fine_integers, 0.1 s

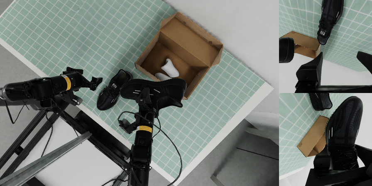R 329 -95 266, 75 40 -53, 24 59 77, 83. L 244 160 222, 51 -10 -85, -26 93 -26, 99. Camera 289 -78 861, 5 4 -100, 63 -78 0
32866,-9528,26578,7430,21669,9256,8251,24422,16021,22161,-4403,25817,-2566,9874

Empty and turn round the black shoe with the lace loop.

29918,-9264,25081,6697,22785,8300,4254,24423,16020,22162,-4389,25833,-2551,9939
